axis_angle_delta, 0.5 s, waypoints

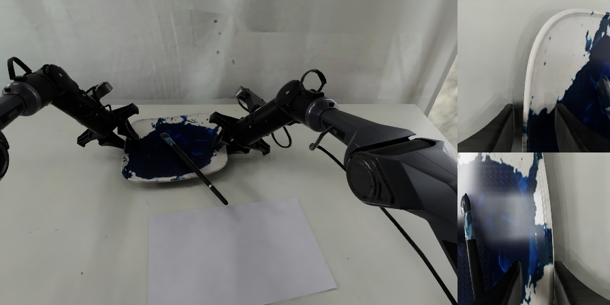R 558 0 23, 25 67 -70, 10 -74 -67, 24. L 589 228 22, 29 -43 -85, 12 -87 48, 31. Camera 1 -30 481, 76 2 -65, 0 -100 -2

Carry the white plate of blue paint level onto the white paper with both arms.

right position: 0.1 -0.1 -0.1; rotation: -0.45 0.17 -0.88 0.6; gripper: 0.0
left position: 0.2 -0.3 -0.2; rotation: 0.61 -0.79 0.00 0.9; gripper: 0.0
